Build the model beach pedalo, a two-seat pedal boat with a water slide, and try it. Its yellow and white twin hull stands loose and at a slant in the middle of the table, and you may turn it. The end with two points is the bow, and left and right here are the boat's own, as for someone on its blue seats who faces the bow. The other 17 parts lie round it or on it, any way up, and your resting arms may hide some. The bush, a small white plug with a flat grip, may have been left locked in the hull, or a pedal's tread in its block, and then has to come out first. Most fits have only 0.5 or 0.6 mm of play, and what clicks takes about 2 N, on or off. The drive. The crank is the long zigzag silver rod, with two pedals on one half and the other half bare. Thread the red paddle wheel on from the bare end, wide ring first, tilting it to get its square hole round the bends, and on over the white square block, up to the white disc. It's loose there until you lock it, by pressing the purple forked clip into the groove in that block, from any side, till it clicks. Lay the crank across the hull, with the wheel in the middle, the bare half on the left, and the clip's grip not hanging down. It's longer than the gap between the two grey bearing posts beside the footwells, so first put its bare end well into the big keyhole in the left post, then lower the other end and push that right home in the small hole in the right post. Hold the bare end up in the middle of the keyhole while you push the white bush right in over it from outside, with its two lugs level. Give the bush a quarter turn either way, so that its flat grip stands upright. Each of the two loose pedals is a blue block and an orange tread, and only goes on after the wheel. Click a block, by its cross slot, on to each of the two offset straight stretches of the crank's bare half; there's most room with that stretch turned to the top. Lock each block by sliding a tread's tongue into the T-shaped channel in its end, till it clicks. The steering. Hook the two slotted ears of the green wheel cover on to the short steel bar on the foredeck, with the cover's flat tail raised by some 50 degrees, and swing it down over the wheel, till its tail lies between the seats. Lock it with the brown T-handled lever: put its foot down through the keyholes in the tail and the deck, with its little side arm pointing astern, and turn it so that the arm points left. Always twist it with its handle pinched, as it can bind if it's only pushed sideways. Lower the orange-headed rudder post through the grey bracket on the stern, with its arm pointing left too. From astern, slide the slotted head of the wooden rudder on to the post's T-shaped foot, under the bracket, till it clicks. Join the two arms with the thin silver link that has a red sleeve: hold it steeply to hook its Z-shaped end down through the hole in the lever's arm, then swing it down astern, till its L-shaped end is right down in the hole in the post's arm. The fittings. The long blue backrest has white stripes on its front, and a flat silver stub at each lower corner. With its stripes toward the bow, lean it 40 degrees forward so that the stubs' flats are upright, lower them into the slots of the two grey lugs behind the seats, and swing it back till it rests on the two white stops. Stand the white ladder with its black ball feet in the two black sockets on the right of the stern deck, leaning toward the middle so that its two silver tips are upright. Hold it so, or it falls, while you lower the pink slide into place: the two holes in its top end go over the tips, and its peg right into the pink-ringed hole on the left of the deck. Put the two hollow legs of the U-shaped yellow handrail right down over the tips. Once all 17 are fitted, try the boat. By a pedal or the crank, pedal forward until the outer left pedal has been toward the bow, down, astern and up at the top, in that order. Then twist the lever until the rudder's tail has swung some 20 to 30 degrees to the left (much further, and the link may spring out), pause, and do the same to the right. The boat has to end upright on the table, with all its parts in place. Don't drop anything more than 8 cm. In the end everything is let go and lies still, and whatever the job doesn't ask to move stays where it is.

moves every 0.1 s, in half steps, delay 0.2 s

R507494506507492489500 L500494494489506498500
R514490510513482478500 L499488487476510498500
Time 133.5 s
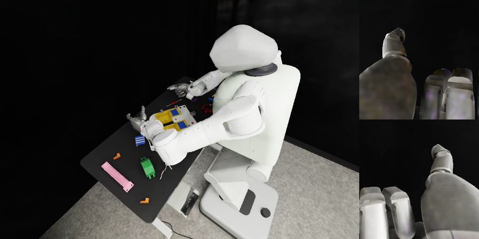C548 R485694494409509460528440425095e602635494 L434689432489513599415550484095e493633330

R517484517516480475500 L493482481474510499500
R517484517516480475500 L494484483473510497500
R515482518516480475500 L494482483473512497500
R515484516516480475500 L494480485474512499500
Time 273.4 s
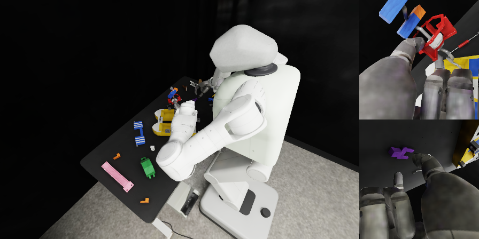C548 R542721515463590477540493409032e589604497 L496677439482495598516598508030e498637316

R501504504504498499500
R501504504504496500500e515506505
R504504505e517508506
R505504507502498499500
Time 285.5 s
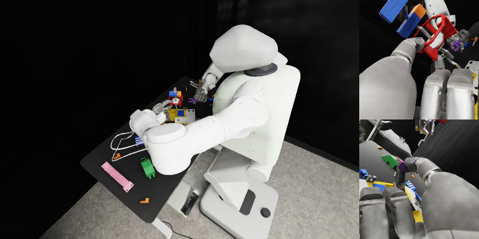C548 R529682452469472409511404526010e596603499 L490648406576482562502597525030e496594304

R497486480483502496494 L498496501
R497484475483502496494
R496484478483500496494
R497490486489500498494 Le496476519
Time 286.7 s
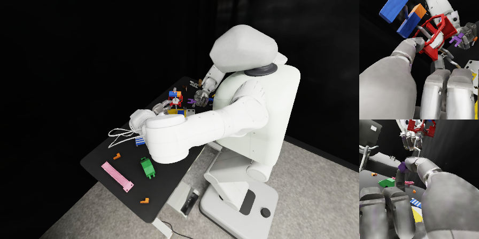C548 R526673441464448422506416554010e593607498 L490649406576482562503597525030e495588308

R496484478481502496494
R497490486490502497494
R499490485490500497494
R497486480484502497494e511522502
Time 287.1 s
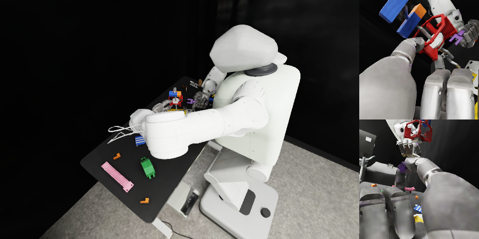C548 R526671437461441429505422562010e593610499 L490648406576482562502597525030e494586310

R495484476481502496494e513528501 Le499486513
R496488478483502494494 Le499486513
R497492486490500497494
R499490485489500498494
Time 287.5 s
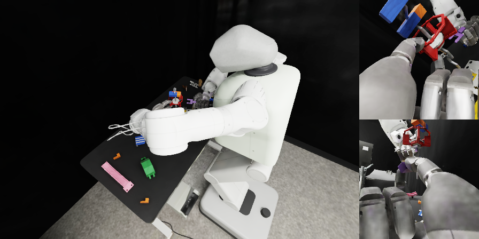C548 R525668433459434438503430572010e595614499 L490648406577482562502597525030e494585311

R497486480484502497494e508522499
R497484475481502496494e513528499
R497486480481502494494
R497492486490502497494
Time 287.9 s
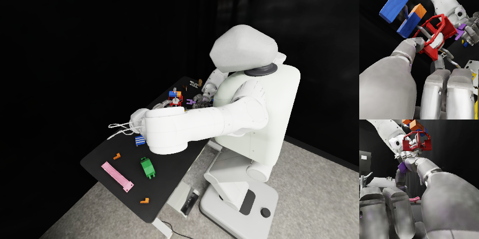C548 R525665429457428445503438579010e594617498 L490648406576482562502597525030e494584311

R498492484490502497494
R497486480483502496494
R496484478481500496494e507528495
R497484475481500496494e509530496
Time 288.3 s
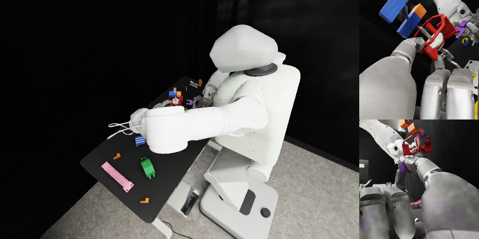C548 R524663425454424454502447585010e595620498 L490648406576482562502597525030e494584312

R499494485490502495494
R497492486490502497494 Le499494509
R496488484487502499494 Le499492509
R497488482486500497494
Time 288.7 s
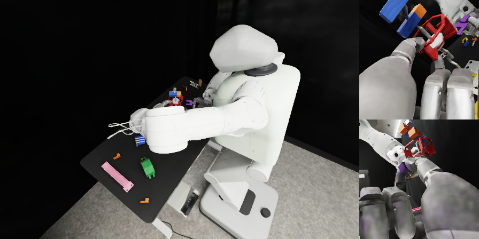C548 R523660421452421461502455589010e595624497 L490648406576482562502597525030e494584312

R496490484488502496494e509524495
R497490486489502498494e513526495
R499494487490500497494
R494492489493500498494
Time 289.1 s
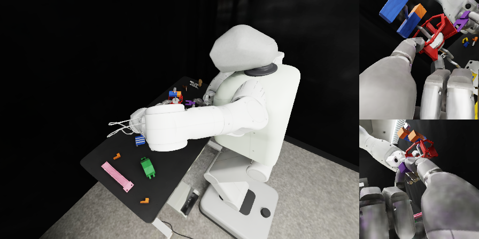C548 R523658418451419470502464593010e595627496 L490648406576482562502597525030e494583313

R491494493495500498494
R492494495496500500494
R492496495496500500494e507514497
R492496497e509516496
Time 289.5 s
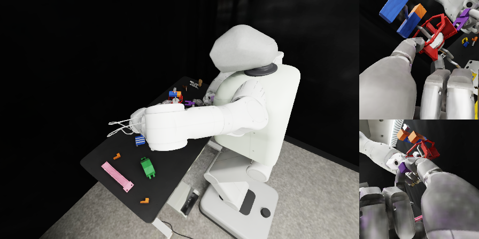C548 R521656416450418473501468595010e595630495 L490648406576482562502597525030e494583313

R495498498497502499494
R494496496
R494496496497500499494
R493496498
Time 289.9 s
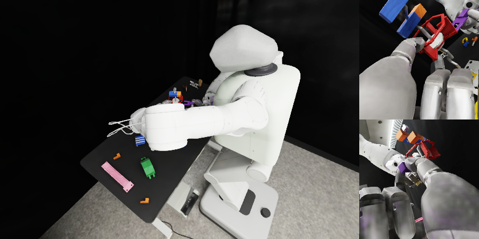C548 R520655415449417475502470595010e595631494 L490648406576482562502597525030e494583313

R494498496497500499494
R494498496e505512496
R495496498496500500494e507512497
R495498498
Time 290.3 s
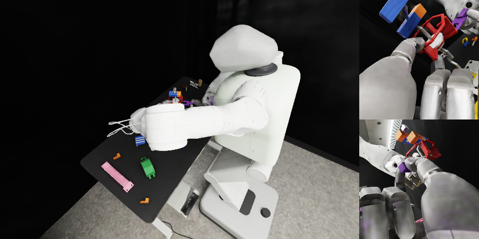C548 R519655415449417477502472596010e594632494 L490648406576482562502597525030e494583313

R495498498
R495498498497500499494
R494496496
R494496496
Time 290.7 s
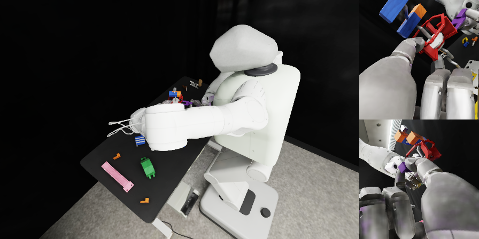C548 R518654414449417478502474596010e595633493 L490648406576482562502597525030e494583313

R496498500
hold
hold
hold
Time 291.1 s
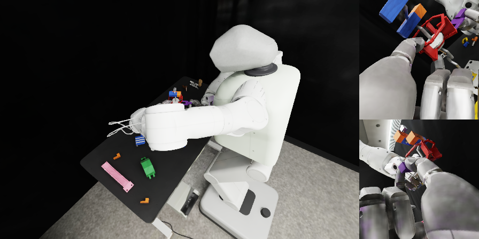C548 R517654414448417479501474597010e594633493 L490648406576482562502597525030e494583313

R494496500502502493494
R489492500504504488494
R494494502502504495494
hold
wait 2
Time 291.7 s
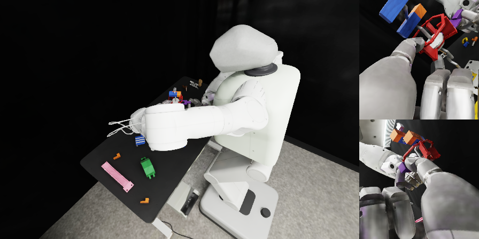C548 R516653414444420479502473596010e595632494 L490648406576482562502597525030e494583313

hold
R497500499
R494500500
R494500500
R494500500
R493498498
R493498498502498499494
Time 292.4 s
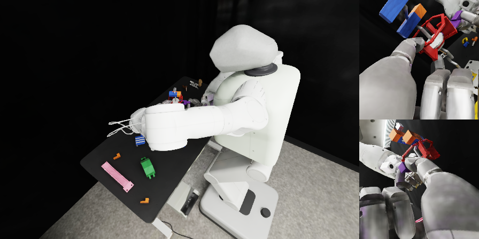C548 R515653414444420479502473596010e594632494 L490648406576482562502597525030e494583313

R492500501
R494500500
hold
hold
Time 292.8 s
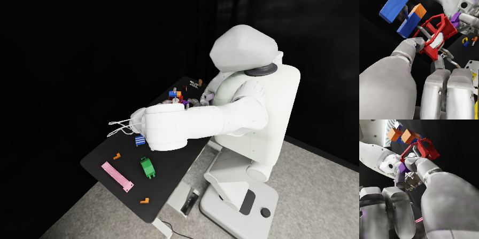C548 R514653414444420477502472596010e593632494 L490648406576482562502597525030e494583313

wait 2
R496498501
R494498500
R496498500
hold
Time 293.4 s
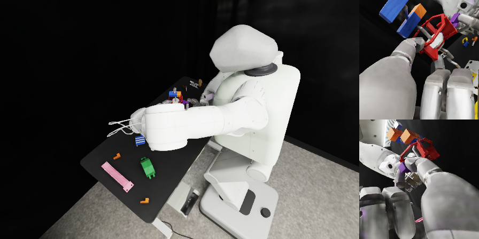C548 R513652414444420477502472596010e593632493 L490648406576482562502597525030e494583313

hold
hold
hold
R497500499
R497498499
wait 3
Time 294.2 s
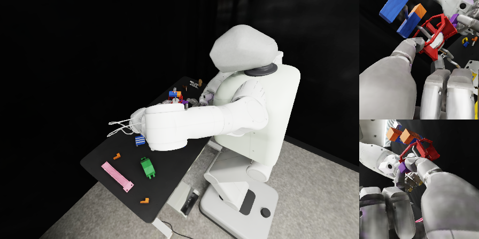C548 R512652414444420477501472596010e592632493 L490648406576482562502597525030e494583313

hold
R496500501
R494500500
R494500500501498502494
R496500500
R494498500
R494498500
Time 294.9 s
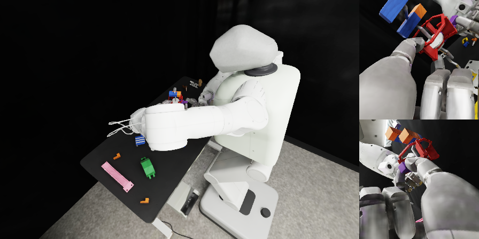C548 R511652414445420477501471596009e592632493 L490648406576482562502597525030e494583313

R492500501
R492502501
R494500502
L504500500
